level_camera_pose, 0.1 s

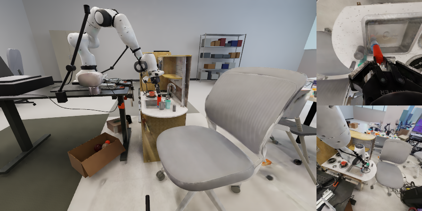R 7 302 1048, 22 97 4, -10 -2 99, 29. Camera 468, 0 35 94, 100 0 0
R502575512522597504490498599029

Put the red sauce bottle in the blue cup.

R502575512525597504487500599000
